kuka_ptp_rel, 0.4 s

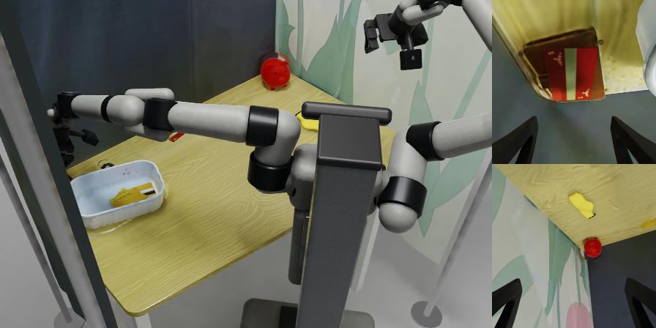R joints -24 127 58 -115 58 -73 -86, 309 -92 440, 47 17 -87, -34 94 1, 89. L joints -79 84 -100 -34 9 -19 -64, 146 762 90, -21 27 -94, -78 -63 0, 63. Torso joints 429. Base. Camera -797 81 1031, 73 11 -67, 15 -99 0

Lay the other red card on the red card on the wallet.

L: PTP_REL {A1 -11.93, A2 1.85, A3 -7.37, A4 -14.54, A5 -1.36, A6 13.80, A7 -3.23}
L: GRIP(62.6)
